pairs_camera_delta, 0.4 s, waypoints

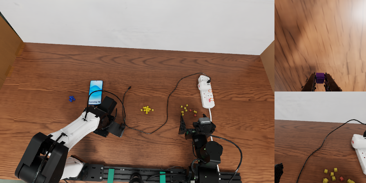R 250 114 751, -5 -82 56, 100 -6 0, 95. L -153 187 855, 2 39 92, -34 87 -36, 8. Camera 884, 2 -46 -89

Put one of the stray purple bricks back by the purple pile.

R: position x=+0 y=+0 z=+0 rotation rx=+0.1 ry=+0.0 rz=+0.0 | L: position x=-24 y=-49 z=+2 rotation rx=+1.2 ry=-0.1 rz=+0.8 grip=-6
